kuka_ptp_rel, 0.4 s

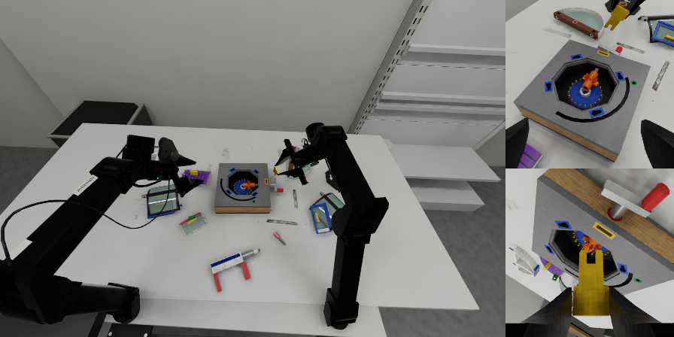R joints 8 126 127 -81 -42 69, 428 -137 156, 8 68 -73, -81 -38 -44, 29. L joints -8 80 75 -37 40 35, 354 144 215, 43 -73 -54, -86 -51 0, 87. Camera -59 -33 739, 64 -1 -77, 2 -100 3

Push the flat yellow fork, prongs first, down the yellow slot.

R: PTP_REL {A1 1.54, A2 7.26, A3 10.55, A4 -4.96, A5 -0.52, A6 16.16}
R: GRIP(0.0)
L: GRIP(87.5)
